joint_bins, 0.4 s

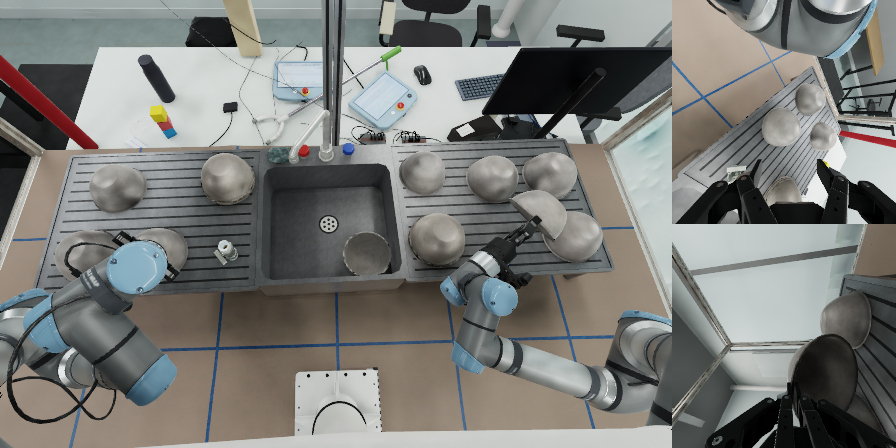R joints 30 -77 124 -167 34 -115, 494 -548 355, 59 -80 12, 13 -5 -99, 8. L joints -50 -120 -151 -26 -92 168, 401 441 432, 33 42 -85, 52 67 53, 80. Camera 164 29 1186, 37 -3 -93, -3 -100 2

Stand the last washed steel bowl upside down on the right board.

128 129 127 127 128 131 0 128 128 128 128 128 128 235
